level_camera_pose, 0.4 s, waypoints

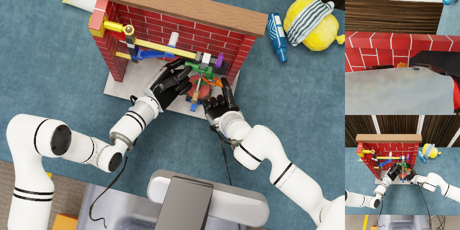R 132 1175 300, -2 -1 100, 4 100 1, 29, tips -13 75 129, -11 126 134, -17 90 80, -35 89 75, -54 94 72. L 47 1082 316, 64 -61 47, 15 70 70, 19, tips 20 74 128, 23 117 134, 24 86 78, 40 87 71, 58 93 65. Camera 1360, 0 98 18, 100 0 0
R533794325498499600504600501029t500500500i500500500m500500500r500500500l500500500 L512771329564439547515570570019t500500500i500500500m500500500r500500500l500500500

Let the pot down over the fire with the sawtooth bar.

R533794325498499600504600501040t500498500i500502500 L508774326564439547515570569035t500496501i500504501
